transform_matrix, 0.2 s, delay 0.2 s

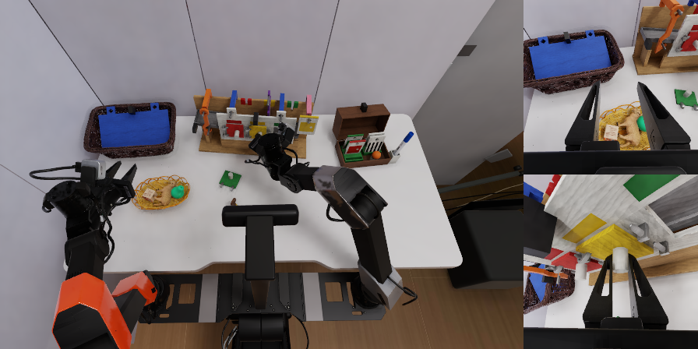R 449 0 125, 89 28 -36, -7 -70 -71, 15. L 275 351 228, 95 -16 -26, -16 -99 0, 39. Camera -113 -1 855, 50 -1 -87, -1 -100 0
right matrix: 0.451 -0.065 0.890 0.449 -0.656 -0.701 0.280 0.000 0.606 -0.710 -0.359 0.125; gripper: 0.015
left matrix: 0.256 -0.161 0.953 0.275 -0.038 -0.987 -0.157 0.351 0.966 0.004 -0.259 0.228; gripper: 0.039

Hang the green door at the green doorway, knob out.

right matrix: 0.451 -0.065 0.890 0.449 -0.656 -0.701 0.280 0.000 0.606 -0.710 -0.359 0.124; gripper: 0.039
left matrix: 0.415 -0.239 0.878 0.299 -0.087 -0.971 -0.223 0.322 0.905 0.016 -0.424 0.210; gripper: 0.046
